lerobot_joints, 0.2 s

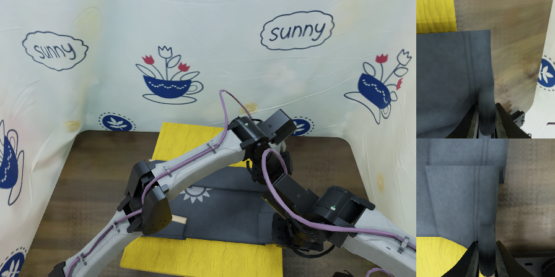R joints 47 60 50 -72 5 52, 130 -194 149, 17 4 -99, -10 -99 -6, 12. L joints -55 147 147 -64 22 -55, 280 -209 140, -8 -55 -83, -7 -83 55, 11. Camera -82 -17 807, 60 2 -80, 4 -100 0
{"right_j1.pos": 46.9, "right_j2.pos": 59.5, "right_j3.pos": 50.3, "right_j4.pos": -72.3, "right_j5.pos": 5.3, "right_j6.pos": 52.5, "right_grip.pos": 13, "left_j1.pos": -55.5, "left_j2.pos": 146.7, "left_j3.pos": 147.0, "left_j4.pos": -64.3, "left_j5.pos": 22.2, "left_j6.pos": -55.1, "left_grip.pos": 13}

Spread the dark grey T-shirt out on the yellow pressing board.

{"right_j1.pos": 47.0, "right_j2.pos": 59.9, "right_j3.pos": 48.6, "right_j4.pos": -73.1, "right_j5.pos": 7.4, "right_j6.pos": 51.9, "right_grip.pos": 41, "left_j1.pos": -55.9, "left_j2.pos": 146.8, "left_j3.pos": 145.9, "left_j4.pos": -62.9, "left_j5.pos": 20.3, "left_j6.pos": -55.8, "left_grip.pos": 40}
